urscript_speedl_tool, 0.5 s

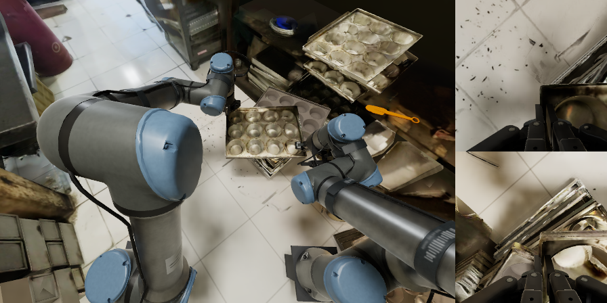R 314 684 356, 6 95 29, -100 5 3, 5. L -11 707 567, 5 99 15, 100 -4 -2, 6. Camera 1005, -1 89 45, 100 1 0

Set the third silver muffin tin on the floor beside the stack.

speedl(in_tool([-0.047, 0.263, 0.030, -0.07, -0.01, -0.11]), a=5) # right
rq_move(255) # right
speedl(in_tool([0.012, -0.287, 0.002, 0.06, 0.02, -0.12]), a=5) # left
rq_move(255) # left
